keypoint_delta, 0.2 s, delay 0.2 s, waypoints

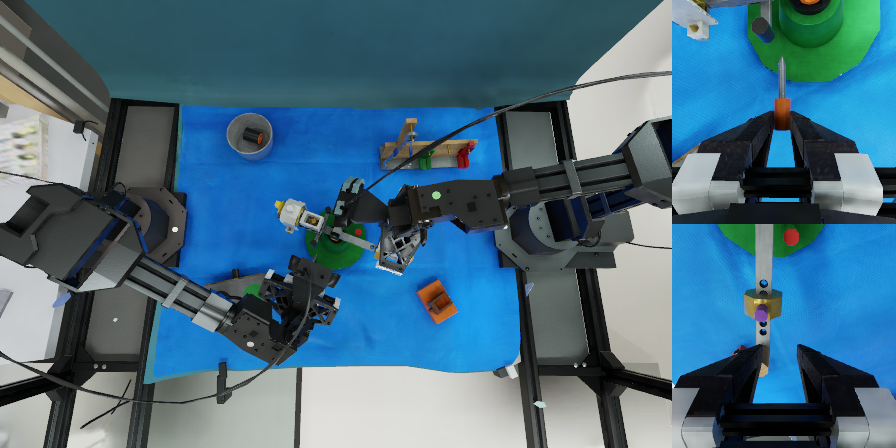R 126 618 117, 3 100 -2, 32 1 95, 28. L -51 696 49, 12 80 58, 91 14 -38, 12. Camera 772, 2 97 23, 100 -2 0

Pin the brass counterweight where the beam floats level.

R482507494508500502508500492 L500499501493500503509503496
